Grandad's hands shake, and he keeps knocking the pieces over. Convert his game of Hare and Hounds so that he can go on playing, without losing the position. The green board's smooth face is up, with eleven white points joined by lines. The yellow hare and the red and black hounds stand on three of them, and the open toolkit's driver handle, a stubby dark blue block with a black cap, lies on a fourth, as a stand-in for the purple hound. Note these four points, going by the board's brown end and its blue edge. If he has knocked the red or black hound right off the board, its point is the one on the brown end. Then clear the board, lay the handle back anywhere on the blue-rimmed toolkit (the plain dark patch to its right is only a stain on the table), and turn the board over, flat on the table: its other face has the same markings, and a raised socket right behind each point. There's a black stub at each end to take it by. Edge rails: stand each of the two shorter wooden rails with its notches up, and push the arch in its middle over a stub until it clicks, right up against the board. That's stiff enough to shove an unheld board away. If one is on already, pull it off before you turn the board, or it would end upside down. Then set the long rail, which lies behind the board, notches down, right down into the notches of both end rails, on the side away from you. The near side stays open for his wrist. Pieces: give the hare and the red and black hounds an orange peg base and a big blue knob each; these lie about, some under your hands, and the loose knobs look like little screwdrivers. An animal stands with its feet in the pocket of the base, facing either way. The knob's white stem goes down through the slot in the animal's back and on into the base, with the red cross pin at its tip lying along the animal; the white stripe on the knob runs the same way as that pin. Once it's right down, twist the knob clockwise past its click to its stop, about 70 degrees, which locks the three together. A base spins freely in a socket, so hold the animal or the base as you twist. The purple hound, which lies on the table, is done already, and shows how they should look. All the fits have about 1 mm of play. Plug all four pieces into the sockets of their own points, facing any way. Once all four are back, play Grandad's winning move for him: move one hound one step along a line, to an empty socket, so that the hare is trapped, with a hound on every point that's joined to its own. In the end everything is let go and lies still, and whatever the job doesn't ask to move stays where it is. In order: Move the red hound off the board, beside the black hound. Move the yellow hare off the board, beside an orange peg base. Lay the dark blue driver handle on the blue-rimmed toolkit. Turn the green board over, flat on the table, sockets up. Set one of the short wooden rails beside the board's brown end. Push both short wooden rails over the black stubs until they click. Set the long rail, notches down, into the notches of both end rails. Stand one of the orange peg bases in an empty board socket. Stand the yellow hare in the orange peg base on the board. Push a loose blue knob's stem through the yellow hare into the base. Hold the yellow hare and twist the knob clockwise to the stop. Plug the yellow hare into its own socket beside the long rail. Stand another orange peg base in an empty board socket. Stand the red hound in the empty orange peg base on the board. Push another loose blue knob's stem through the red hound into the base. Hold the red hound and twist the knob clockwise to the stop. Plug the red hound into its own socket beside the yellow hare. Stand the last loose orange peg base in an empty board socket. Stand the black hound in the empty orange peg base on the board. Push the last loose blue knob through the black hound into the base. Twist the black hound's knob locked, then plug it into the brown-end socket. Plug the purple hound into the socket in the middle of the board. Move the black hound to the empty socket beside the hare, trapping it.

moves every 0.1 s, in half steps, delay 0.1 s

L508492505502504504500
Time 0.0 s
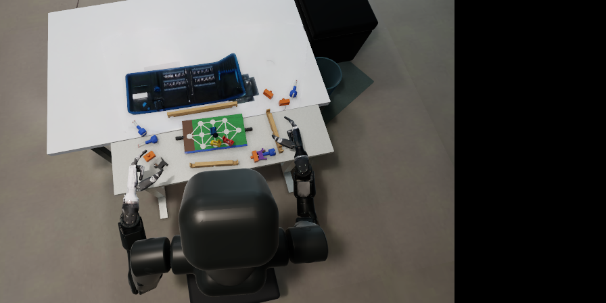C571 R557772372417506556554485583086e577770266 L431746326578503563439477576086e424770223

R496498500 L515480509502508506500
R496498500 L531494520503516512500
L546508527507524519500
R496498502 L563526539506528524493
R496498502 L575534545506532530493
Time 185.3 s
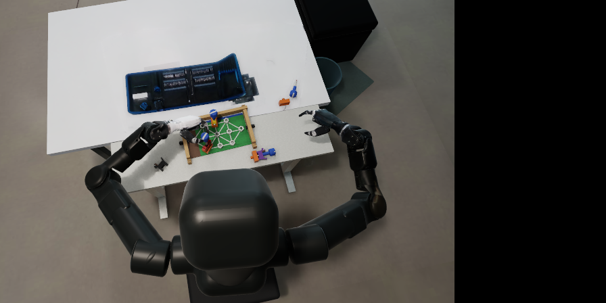C571 R578752367425566492471478593064e619732285 L479750354566565462551499586030e398722303

L500506498
L502506498
L502504498
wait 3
L500510498
L500516498
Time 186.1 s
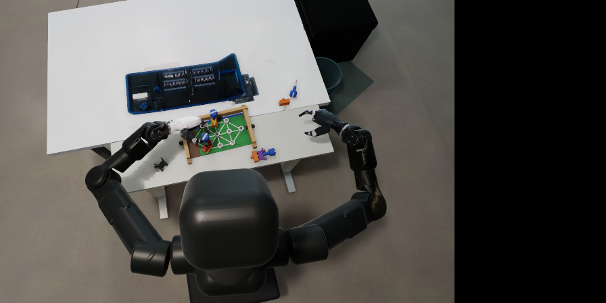C571 R578752367425566492471478593064e619732285 L479751354565566462551499586030e398722303

L500516498
L500512502
L500508504
L502508504
L502510502
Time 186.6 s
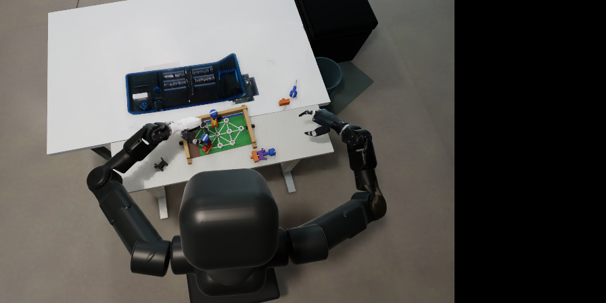C571 R578752367425566492471478593064e619732285 L479754354565566462551499586030e398724302

L500510498
L500506498
hold
hold
hold
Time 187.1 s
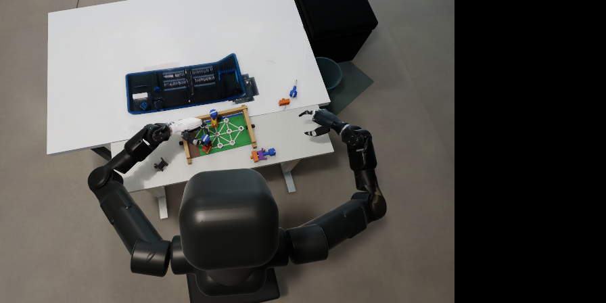C571 R578752367425566492471478593064e619732285 L479755354565566462551499586030e399725302

L500510500
L500520500498498500490
L500528498
L498530498498498500490
L500524498
L500520498
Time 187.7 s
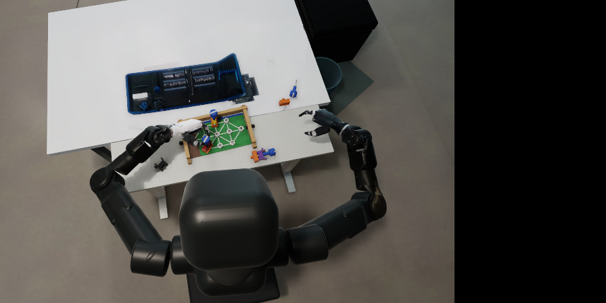C571 R578752367425566492471478593065e619732285 L479761354566565462550500587030e399727301

L500518498
L500518498
L500512498
hold
hold
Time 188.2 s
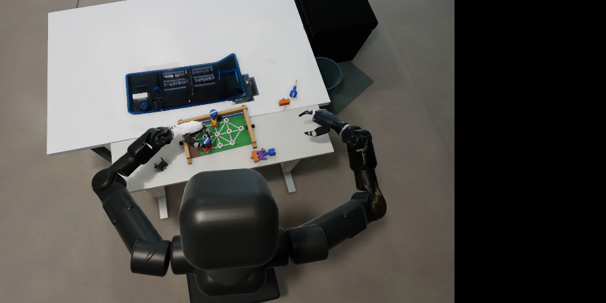C571 R578752367425566492471478593065e619732284 L479763354566565463550499587030e400729301

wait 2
R492492493504498498500
R483484489508496497500
R465496480516490495500
R452510471523484494500
R429528457530478494500
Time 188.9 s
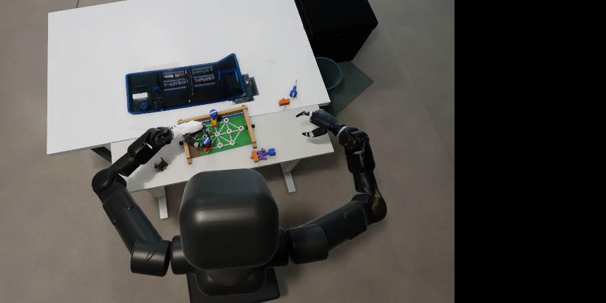C571 R573750364428569495464469588065e618735281 L479763354566565463550499587030e400729301

R413538450537476493500
R404546445540476495490
R400546445542476495490
R395546447540478495490e469550462
R393542448542480495494e470542468
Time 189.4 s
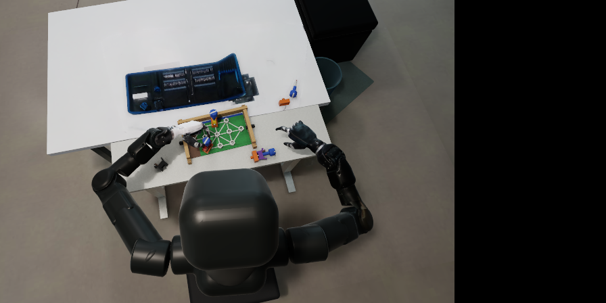C571 R554758355435575509447446565058e612746273 L479763354566565463550499587030e400729301

R397538451545482493492
R395536455544484495494
R389534456542486495492
R387530458544490495494e449542482
R388524466544494495493e449534490
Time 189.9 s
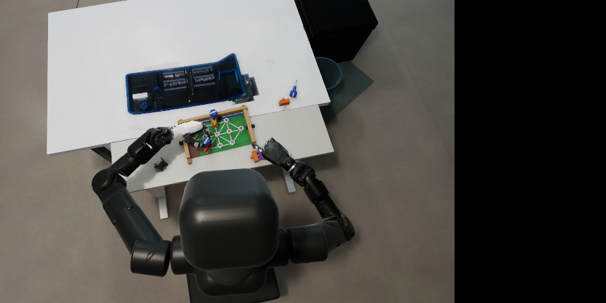C571 R530767346441573534433432530044e600758266 L479763354566565463550499587030e400729301

R392526468545498489495
R391518478545504489500
R385516478541506489500e407546487
R389508486539510485500e402538493
R390502492537514481500
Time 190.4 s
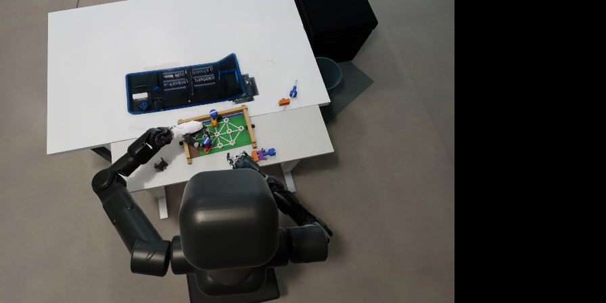C571 R502773340455559567421439501038e581769263 L479763354566565463550499587030e400729301

R397494505532518476500
R403488511530520474500
R414478522526524472500
R420474530520524469500
R437482536514518475500e434494560
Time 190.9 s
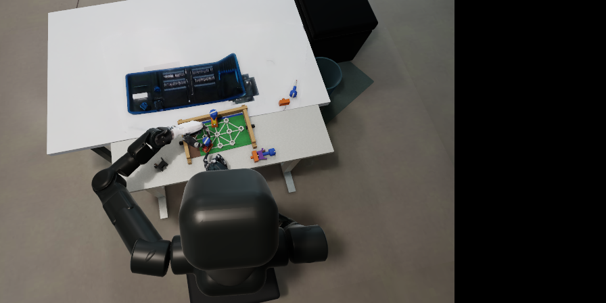C571 R485774343485549586408462505038e561773264 L479763354566565463550499587030e400729301

R457494541510514479500e459488571
R480494531507506484500
R491488515504502496500
R496492504
R498496502
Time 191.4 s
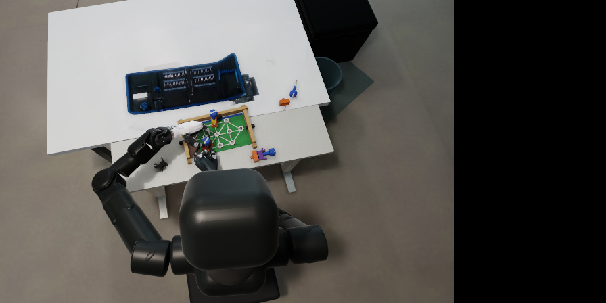C571 R478773349498546589404473511038e552772273 L479763354566565463550499587030e400729301

hold
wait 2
R507516509
R515532519
R513534517e520492529
R509524513e520492535
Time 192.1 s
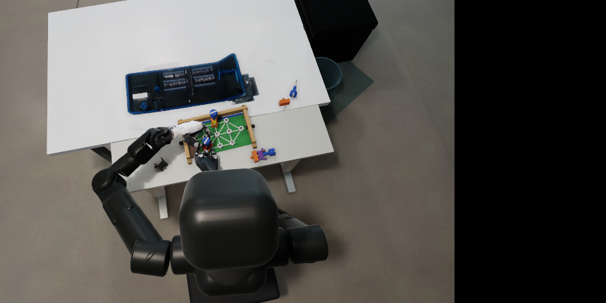C571 R478776351498546589405472512038e552772273 L479763354566565463550499587030e400729301

R501508508502498496490
R500502506502500496490
R498500502500500498471
R496500502500500500474
R496500500500498500488e505494516
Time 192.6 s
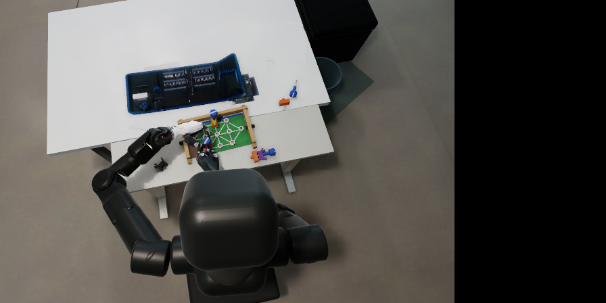C571 R479778352499545589404474513016e554771278 L479763354566565463550499587030e400729301

R496502500500498500488e507494517
R494500500500498498488
hold
hold
hold
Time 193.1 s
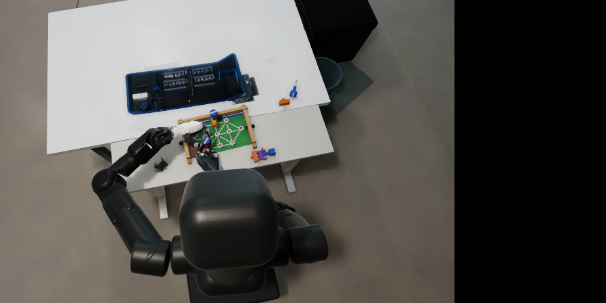C571 R479778352499545589404474513016e556770280 L479763354566565463550499587030e400729301

R500500498500482500490 L500498500500506500490
R500498496500464500490 L500498498500512500490
R506502496502456498490 L502498498500514500490
R510504501502458496490 L504498500500514500490
R510504501502458496490 L504498502500514500490
R510502501502458496490 L504498504500514500490
